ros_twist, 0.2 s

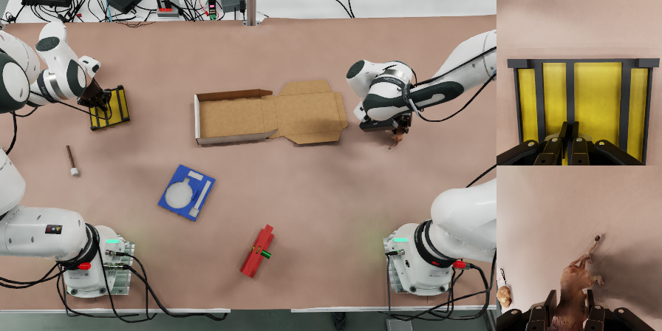R 412 -550 39, -28 -67 -68, 27 63 -73, 39. L 536 604 19, -1 0 -100, 30 -95 0, 9. Camera -91 14 1037, 34 1 -94, 0 -100 -1

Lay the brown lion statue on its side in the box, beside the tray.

right_twist: {linear: {x: -0.001, y: 0.000, z: 0.019}, angular: {x: 0.00, y: 0.00, z: 0.00}}
right_gripper: {position: 0.000}
left_twist: {linear: {x: -0.008, y: -0.114, z: 0.046}, angular: {x: 0.01, y: 0.00, z: -0.04}}
left_gripper: {position: 0.000}
